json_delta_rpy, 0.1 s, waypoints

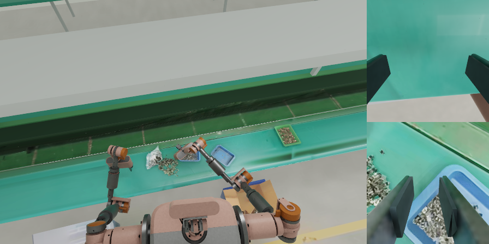R 557 33 55, 40 29 -87, 61 -79 1, 25. L 446 409 87, -2 0 -100, -1 -100 0, 78. Camera -81 31 1386, 56 -3 -83, -9 -100 -2

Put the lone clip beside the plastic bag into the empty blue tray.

{"right": {"position": {"x": 4.0, "y": 34.8, "z": 1.3}, "rotation": {"roll": 0.3, "pitch": -0.3, "yaw": 0.2}, "grip": 0.31}, "left": {"position": {"x": 0.1, "y": -0.1, "z": 0.2}}}
